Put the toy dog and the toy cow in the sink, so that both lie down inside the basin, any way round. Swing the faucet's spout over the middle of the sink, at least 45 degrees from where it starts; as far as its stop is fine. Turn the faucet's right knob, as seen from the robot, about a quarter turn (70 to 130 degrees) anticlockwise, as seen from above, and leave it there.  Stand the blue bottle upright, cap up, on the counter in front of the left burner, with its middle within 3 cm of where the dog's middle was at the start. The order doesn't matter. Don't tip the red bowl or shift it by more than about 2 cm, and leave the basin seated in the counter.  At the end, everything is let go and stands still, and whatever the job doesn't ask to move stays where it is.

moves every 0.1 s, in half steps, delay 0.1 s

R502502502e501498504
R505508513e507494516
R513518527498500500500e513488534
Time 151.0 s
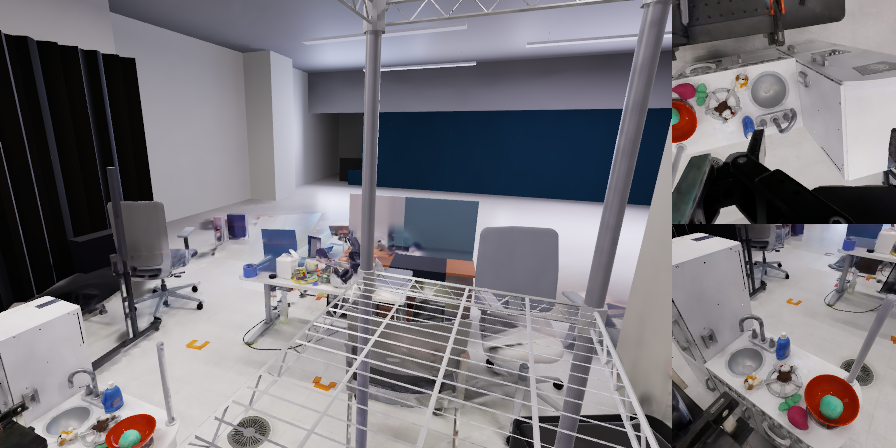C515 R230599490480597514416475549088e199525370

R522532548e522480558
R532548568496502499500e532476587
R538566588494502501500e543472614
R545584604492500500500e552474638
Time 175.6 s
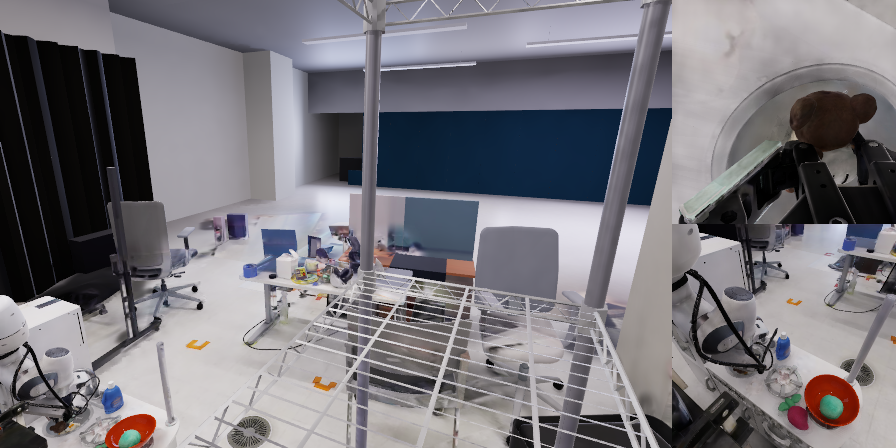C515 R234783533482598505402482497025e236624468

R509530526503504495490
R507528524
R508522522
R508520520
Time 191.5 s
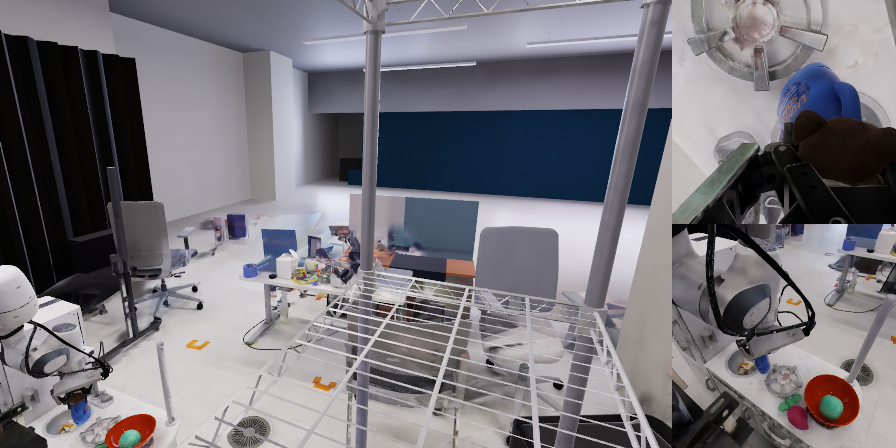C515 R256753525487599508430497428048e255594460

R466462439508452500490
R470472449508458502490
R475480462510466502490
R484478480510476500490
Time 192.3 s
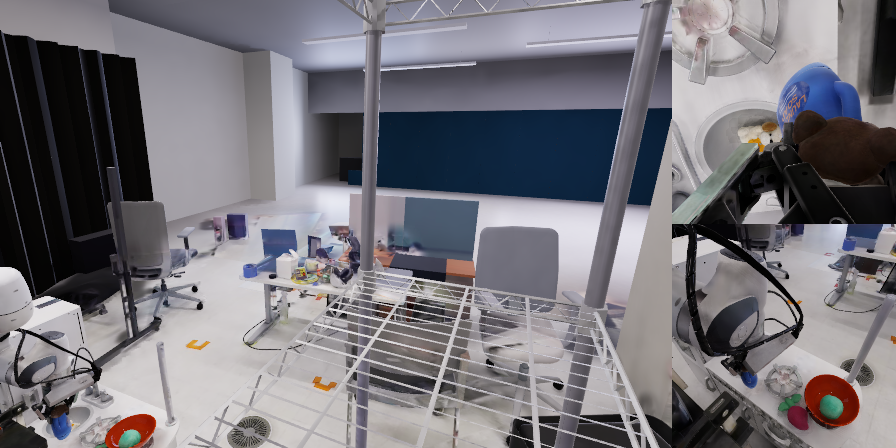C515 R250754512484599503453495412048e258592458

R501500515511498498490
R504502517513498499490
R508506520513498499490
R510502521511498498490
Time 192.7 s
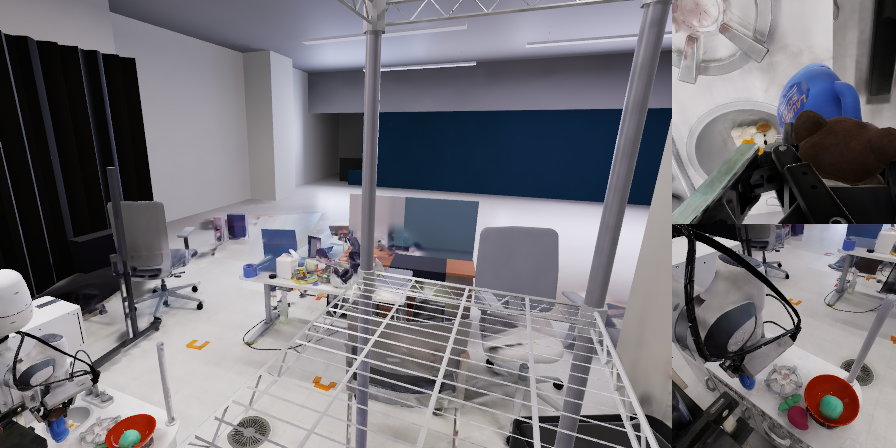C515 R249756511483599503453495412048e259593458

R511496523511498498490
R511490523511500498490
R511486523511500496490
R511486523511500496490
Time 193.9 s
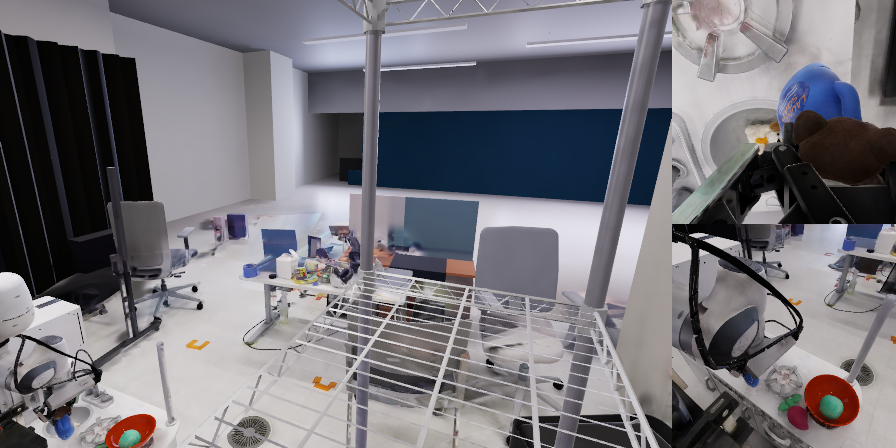C515 R251756514485598508454500411048e259595457

R495496497
R497496497
R497496497
R498496498
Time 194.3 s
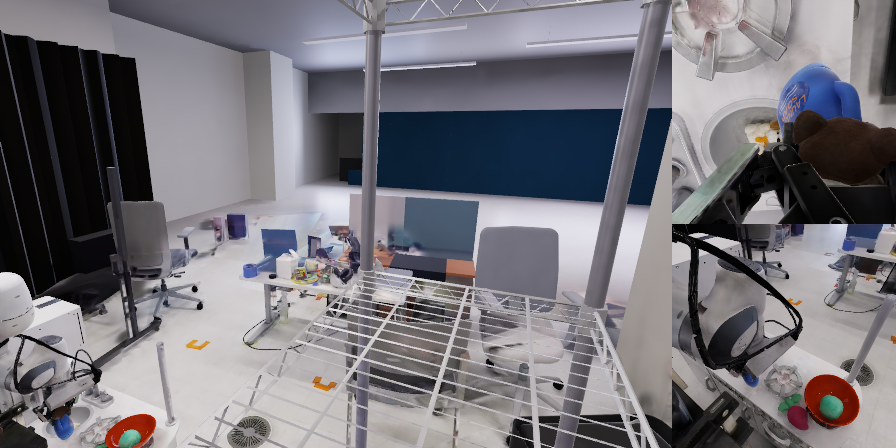C515 R251756514484598508454500411048e259595457

R500496498
R500496498
R502496498
hold
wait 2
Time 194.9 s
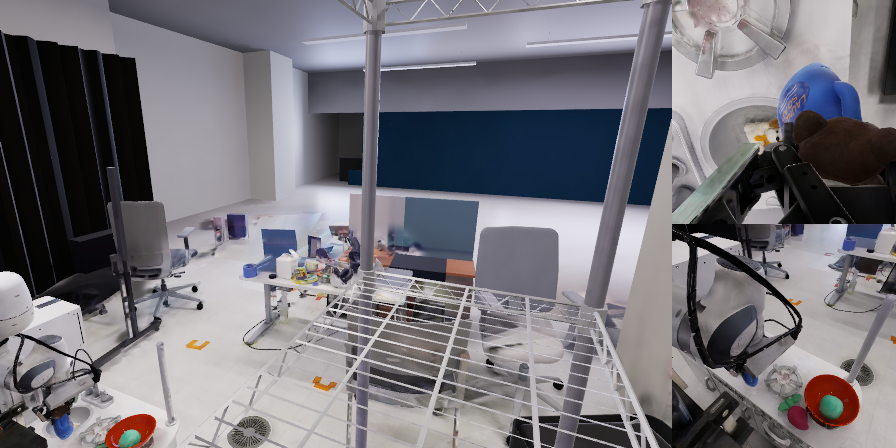C515 R250756514484598508454500411048e259594457

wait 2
R502514498
R502526498
R502534498
R502534498
R503538503
R505540507
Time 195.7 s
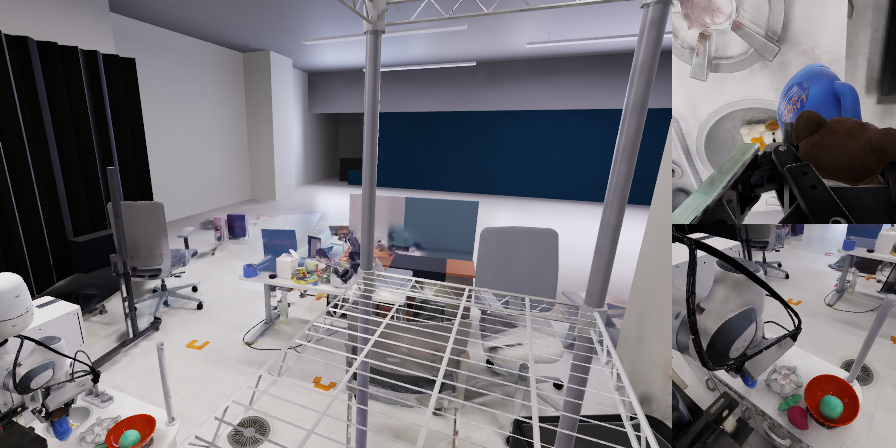C515 R250757513484598507454499411048e259595457

R508542510
R508544512
R508540512
R508538512
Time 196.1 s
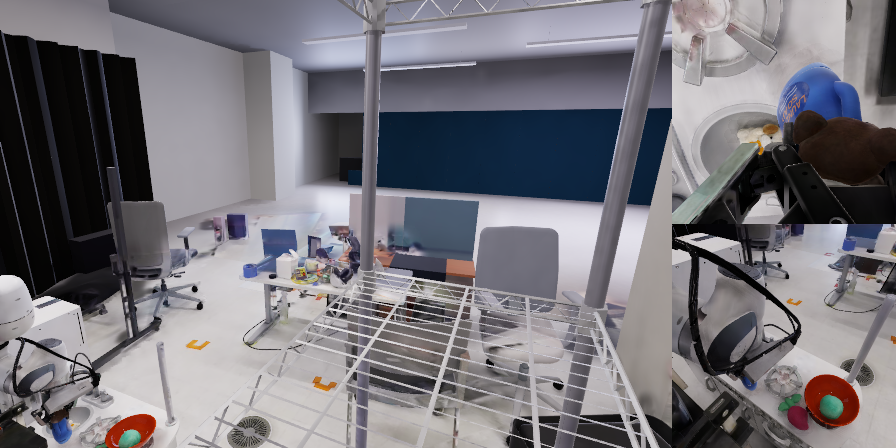C515 R250759513484598507453499412048e260597457

R508538512
R508534512
R508530512
R508528510
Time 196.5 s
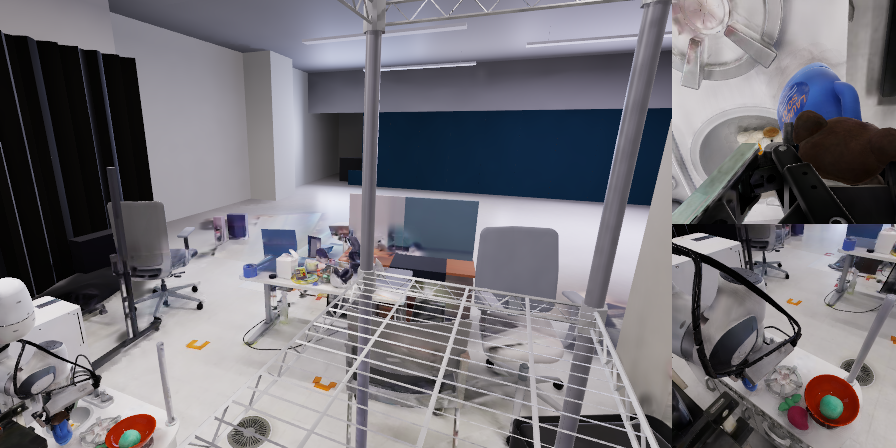C515 R250761513484598507453499412048e260599457

R506526510
R506522510500498498525
R503518507500496498525
R501510504500496498525
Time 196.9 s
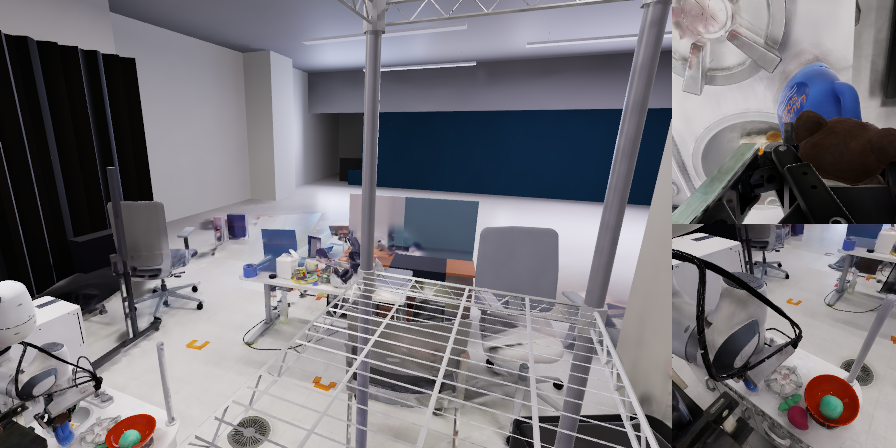C515 R251764514484598508453499412055e259601458

R500504502500498500516
R500500498500498500507
R499500496
R499500494
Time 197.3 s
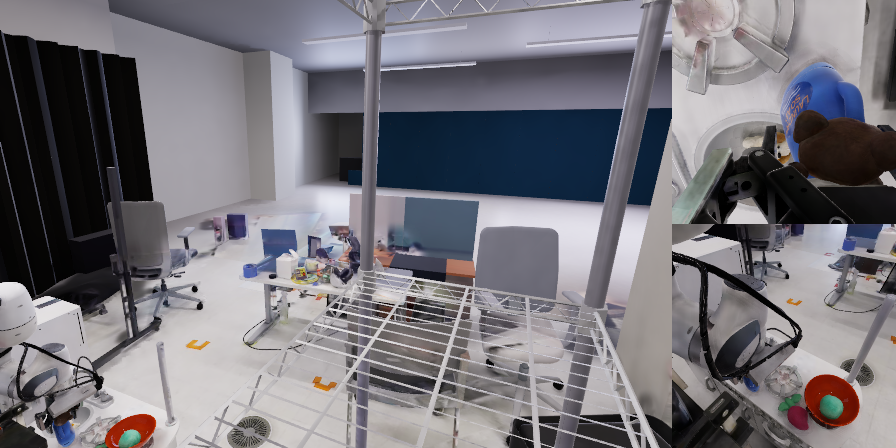C515 R251764515485599508454500411072e259602458

R499500496
R497498495
R498498498
R500496500
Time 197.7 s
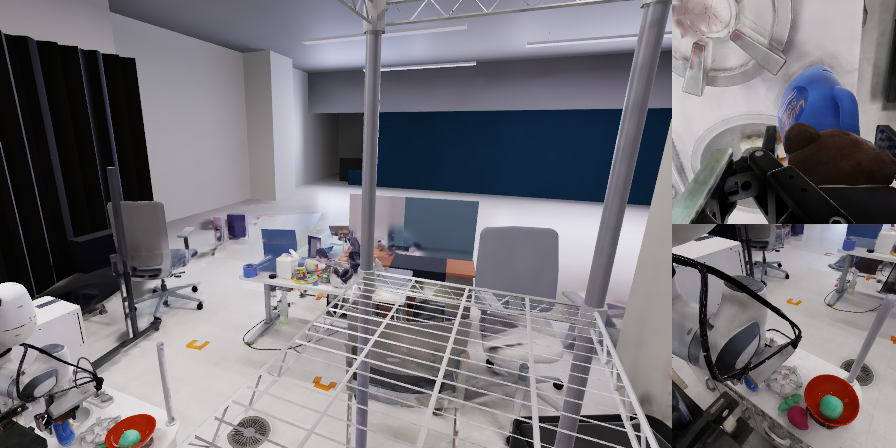C515 R251765514485599508454500411072e259602458

R500494500
R500494500
R500494500
R500494500
R500494500
R500494500
R500494500
R500494500
R500494500
R498496500
R498496500
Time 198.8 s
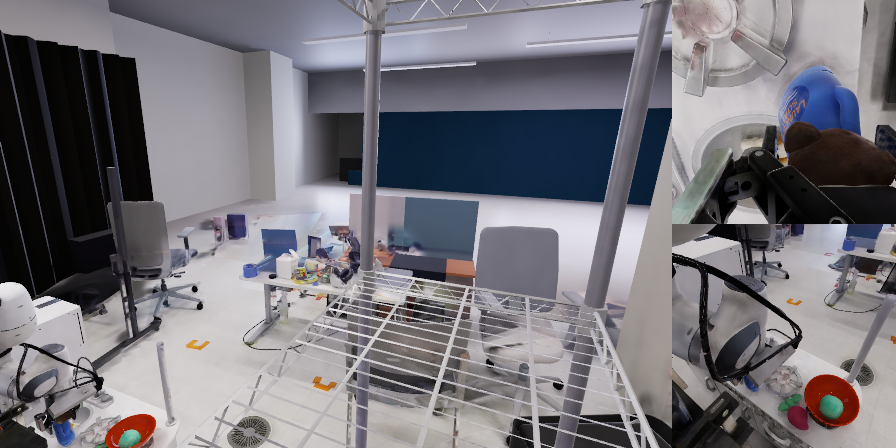C515 R251764514485599508454500411072e259602458

R497498497
R497498497
R497498497
hold
hold
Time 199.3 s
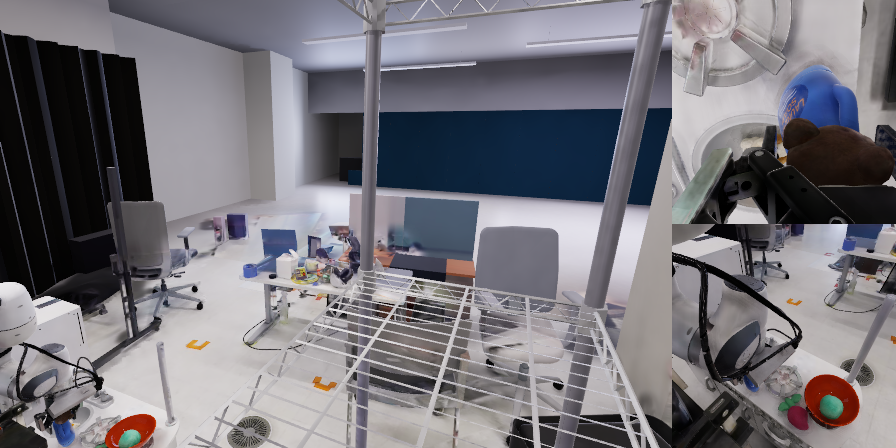C515 R251764514485598508454500411072e259602458

hold
hold
hold
R503500507500500500481
R506500511500500500481
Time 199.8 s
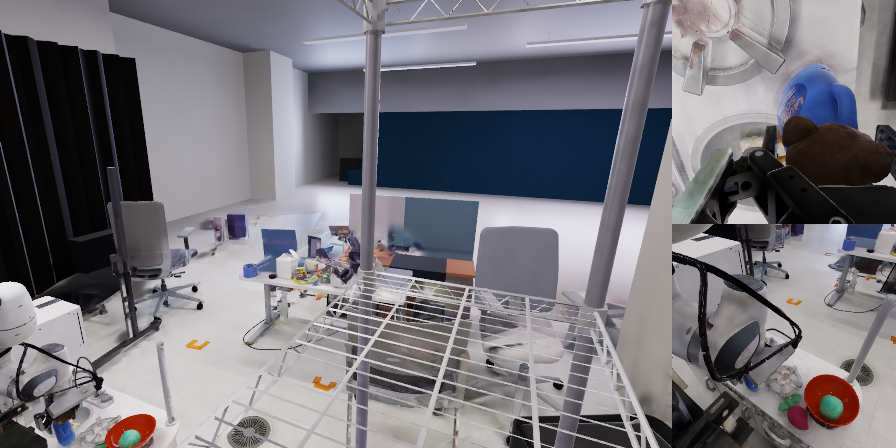C515 R251764514484598508454500411068e259602458

R506500511500500500485
R506502510500500500495
R505506505
R503506505
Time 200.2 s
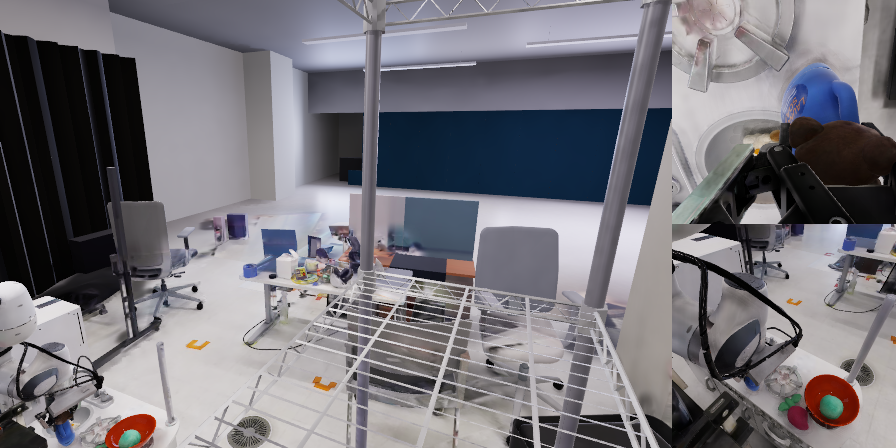C515 R251763515484598509454500411053e260602458

R503506505
R503506505
R503506505
R503506503
R503506503
R502508502
R500508502
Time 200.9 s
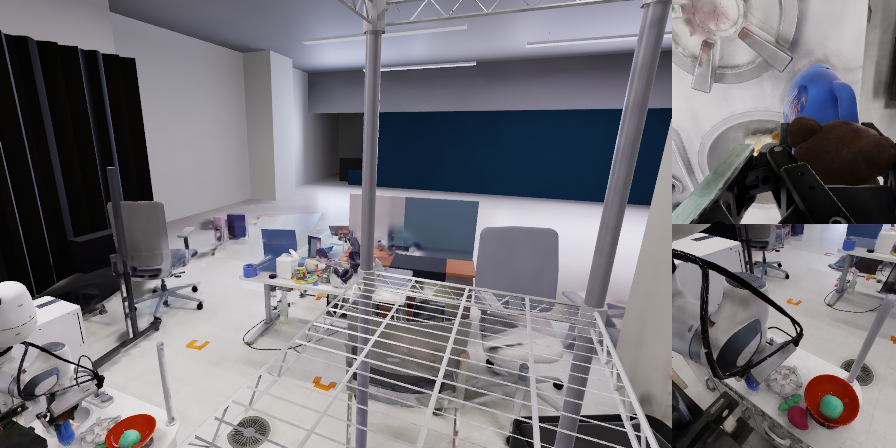C515 R252763515484598508454500411053e260602458

R498508502
R498508500
R498506500
R498504500
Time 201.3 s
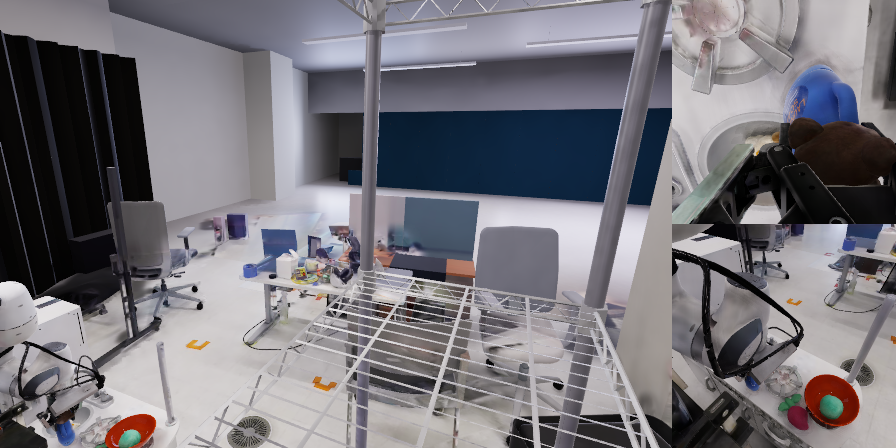C515 R252764515484598508454500411053e260602458

hold
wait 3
R502500498495502495500
R505498495490504492500
R508498491486504487500
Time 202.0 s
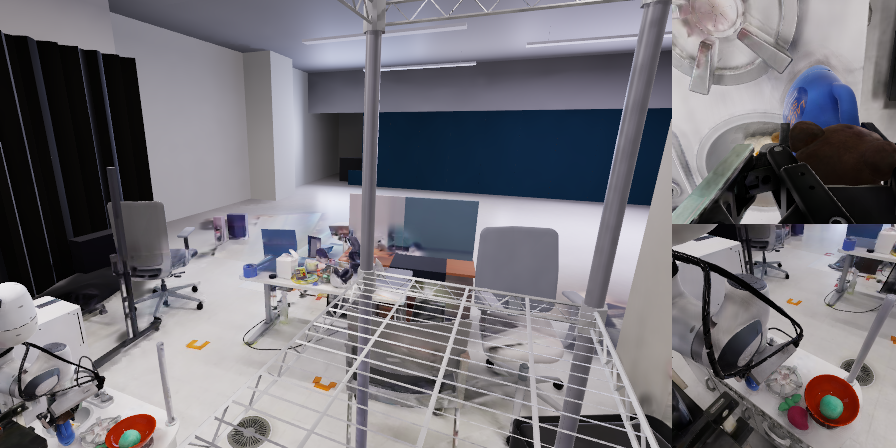C515 R251764515484599507454499411053e258602459

R510496490483506482500
R515492489482508480500
R517488487480508479500
R517486487480510479500
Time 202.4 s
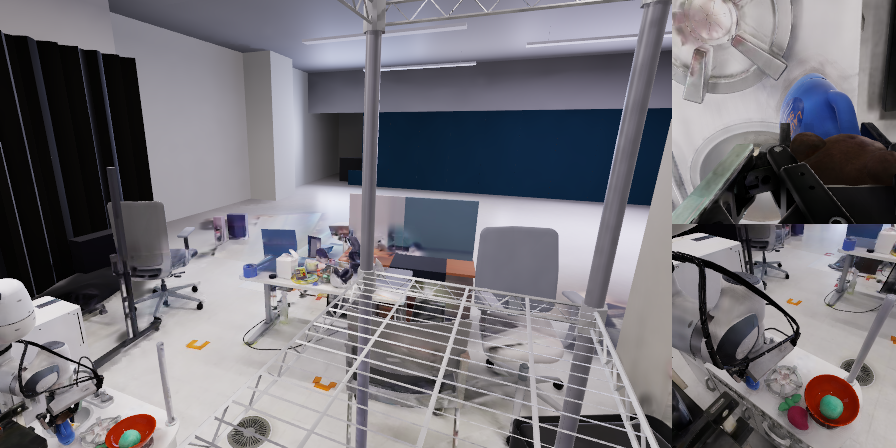C515 R252766514491600501453496412053e252602463

R519484486480510479500
R519482486480510479500
R519480486480510479500
R519480486479510481500
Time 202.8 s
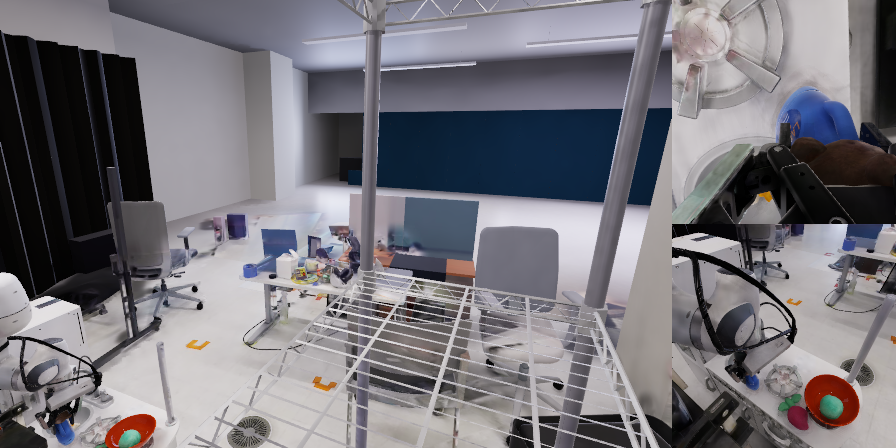C515 R253766513498600492450492414053e244600468

R519478488480510479500
R521478488482508480500
R521478488482508480500
R519476490482508480500
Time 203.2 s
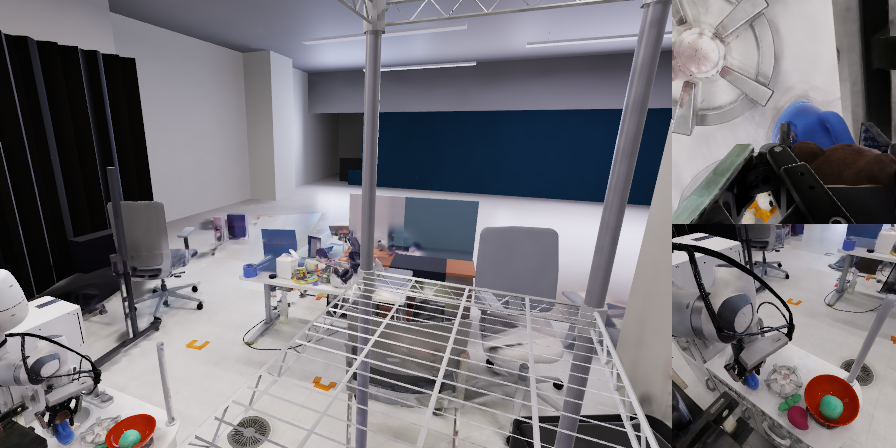C515 R254765511505598483448488415053e238600471

R519476490482510480500
R518476492482510480500
R520476492482508480500
R520476492482508480500
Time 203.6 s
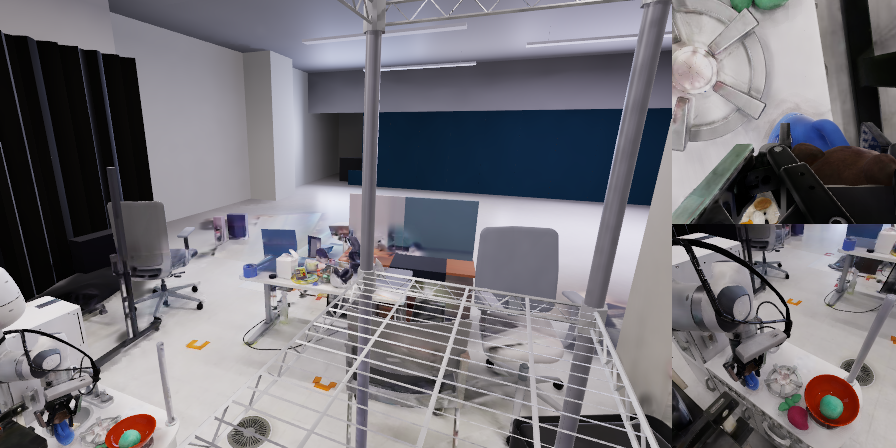C515 R254764509511596473446483418053e233600473

R520478494482508480500
R520480494482508478500
R519484496484508478500
R516490499490506481500
